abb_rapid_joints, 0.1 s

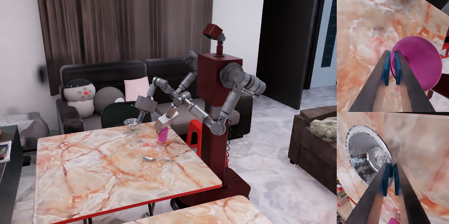R joints 134 -92 51 87 15 -99 -62, 473 -220 61, 43 11 -90, -87 -23 -44, 9. L joints -118 -87 137 -104 -35 84 0, 432 75 91, 19 -56 -81, -86 -50 14, 8. Camera 958 1674 834, -32 -88 -34, -94 35 0
T_ROB_R: MoveAbsJ [134.5,-92.3,51.1,87.2,15.2,-99.1,-62.2], vmax, fine, tool0;
T_ROB_R: g_MoveTo 8.8;
T_ROB_L: MoveAbsJ [-118.0,-86.7,136.8,-103.5,-34.8,84.0,-0.2], vmax, fine, tool0;
T_ROB_L: g_MoveTo 7.5;

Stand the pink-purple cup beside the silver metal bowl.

T_ROB_R: MoveAbsJ [134.9,-92.4,51.4,87.6,15.4,-99.7,-61.9], vmax, fine, tool0;
T_ROB_R: g_MoveTo 0.0;
T_ROB_L: MoveAbsJ [-118.4,-86.8,136.7,-104.0,-35.1,84.7,-0.7], vmax, fine, tool0;
T_ROB_L: g_MoveTo 0.0;
